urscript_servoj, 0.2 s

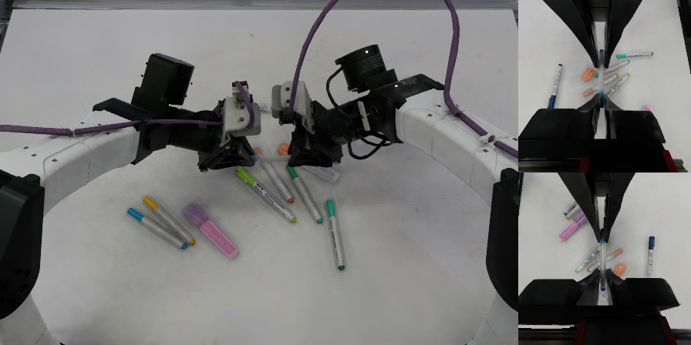R joints 22 111 78 -32 -48 -58, 349 -48 98, -2 79 -61, 100 2 -2, 11. L joints -23 109 69 -14 53 46, 347 25 94, 2 -87 -50, -100 -3 2, 11. Camera 4 1 802, 41 1 -91, 1 -100 -1
servoj([0.3826, 1.9305, 1.3533, -0.5535, -0.8312, -1.0166]) # right
rq_move(225) # right
servoj([-0.4076, 1.9077, 1.2012, -0.2361, 0.9203, 0.8041]) # left
rq_move(225) # left

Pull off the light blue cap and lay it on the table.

servoj([0.3200, 1.9395, 1.3607, -0.6605, -0.8110, -1.0685]) # right
rq_move(255) # right
servoj([-0.3476, 1.9000, 1.2013, -0.3689, 0.9129, 0.8765]) # left
rq_move(255) # left
